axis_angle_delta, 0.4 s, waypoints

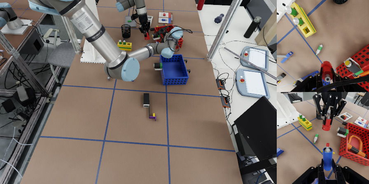R 534 -49 131, -25 50 -83, 74 65 16, 29. L 421 87 153, 27 -28 -92, 54 84 -10, 31. Camera 416 -1124 1014, -3 58 -82, 100 6 1

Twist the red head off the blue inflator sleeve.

right position: 0.0 0.0 0.0; rotation: 0.62 0.44 -0.65 0.6; gripper: 0.0
left position: -3.3 7.5 -10.0; rotation: 0.68 0.53 -0.50 26.9; gripper: 0.0
